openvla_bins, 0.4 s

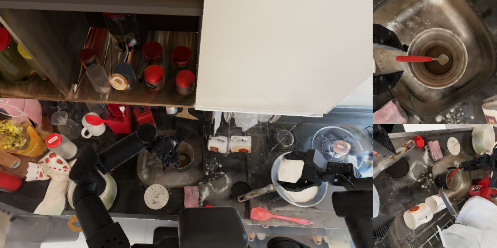R 364 181 939, -59 8 80, 42 -82 39, 103. L -71 191 1136, 2 41 91, 81 53 -25, 38. Camera 1197, 1 -43 -90

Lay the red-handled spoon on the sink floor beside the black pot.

128 128 128 128 128 128 255 128 136 142 124 126 127 93
